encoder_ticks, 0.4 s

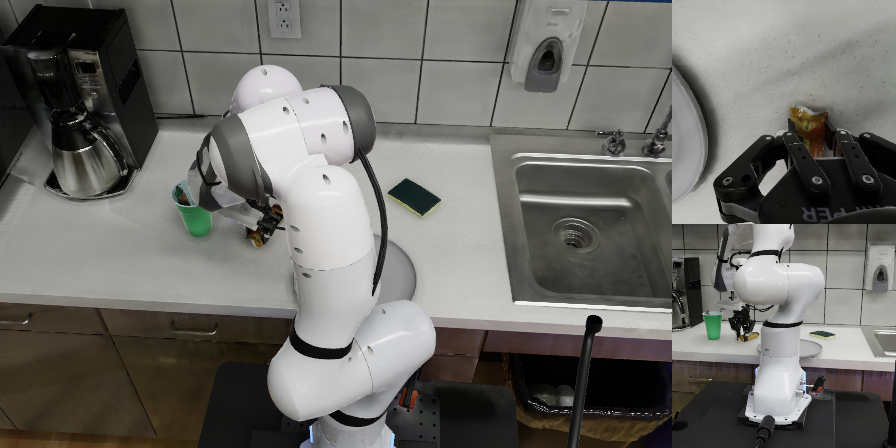R joints 34 19 -5 -131 3 149 46, 469 252 15, 0 0 -100, 38 92 -1, 36. Camera -498 -28 1121, 68 7 -73, 10 -100 0
2430,2264,1991,560,2086,3747,2567,36

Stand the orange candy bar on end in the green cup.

2415,2212,1996,571,2116,3674,2545,22
